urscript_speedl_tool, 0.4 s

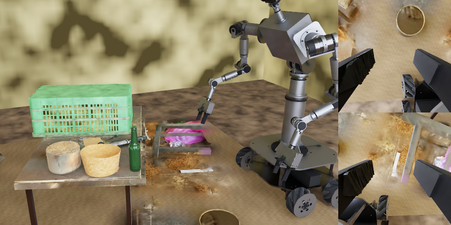R 240 937 2399, -32 94 -11, -34 0 94, 72. L 605 958 1634, -31 95 -9, -32 -2 95, 72. Base. Camera 890, 0 34 94, 100 0 0

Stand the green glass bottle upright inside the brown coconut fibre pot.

speedl(in_tool([0.000, 0.000, 0.000, 0.00, 0.00, 0.00]), a=5) # right
rq_move(0) # right
speedl(in_tool([0.000, 0.000, -0.001, 0.00, 0.00, 0.00]), a=5) # left
rq_move(0) # left
set_base([0.045, 0.000, -0.090])
